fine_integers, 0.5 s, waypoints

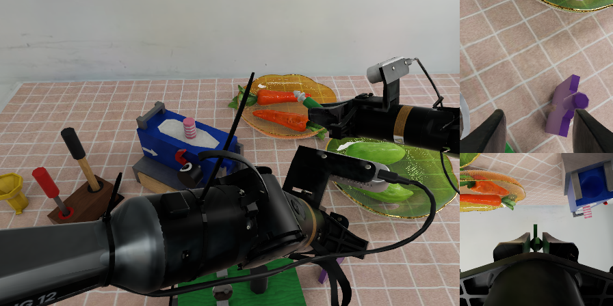R 464 -128 167, 64 70 -32, -68 70 20, 16. L 253 -88 134, 42 -42 -80, -52 -84 16, 41. Camera 13 19 529, 70 1 -71, -1 -100 -3
46443,-12785,16701,-5970,18637,7098,1649,25283,-8754,13387,26343,-6759,7743,4098

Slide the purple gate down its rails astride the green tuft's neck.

46436,-12777,16689,-5981,18628,7072,0,23317,-10363,13862,25299,-9887,8863,4190
